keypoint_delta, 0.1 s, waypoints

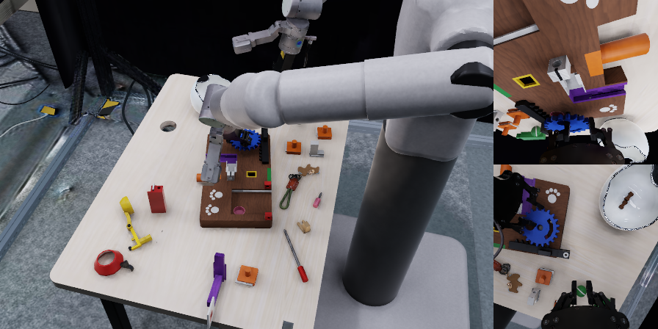R 78 840 1084, -22 98 -1, -19 -3 98, 16. L -30 917 967, 14 87 48, -96 0 28, 32. Camera 984, 0 72 69, 100 0 0

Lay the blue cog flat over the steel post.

R501500499497499506499499497 L501506501531501490470501508
